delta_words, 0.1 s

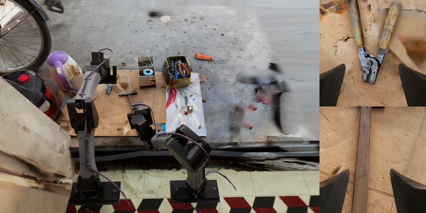R -97 890 463, -29 38 88, 95 -1 31, 64. L -297 887 693, -1 82 57, 100 0 2, 84. Camera 946, 2 86 51, 100 -2 0

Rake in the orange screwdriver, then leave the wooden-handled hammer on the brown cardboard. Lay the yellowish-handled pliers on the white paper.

R left 2 tipaway 0 close 1 L right 4 down 3 cw 1 open 1
